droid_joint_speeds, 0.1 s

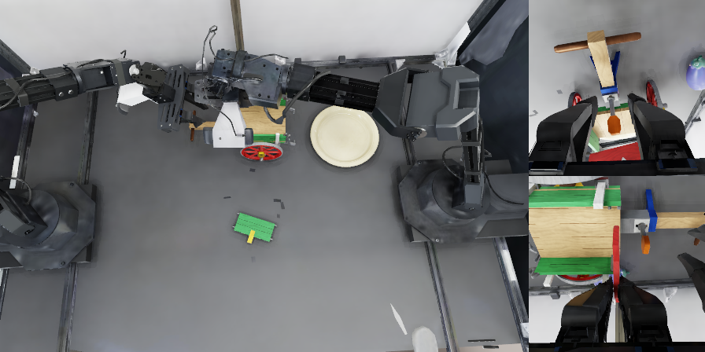R joints -19 32 -27 -15 82 -104, 223 10 161, 26 -2 -97, 7 100 0, 4. L joints 40 7 25 -29 39 -108, 230 102 106, 1 -47 -88, 98 -17 10, 30. Camera -162 -30 810, 31 -1 -95, -6 -100 -1

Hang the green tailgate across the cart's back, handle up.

[0.00, -0.01, 0.03, 0.00, -0.01, 0.00, 1.00, 0.02, 0.06, 0.03, -0.11, -0.02, 0.07, 0.52]
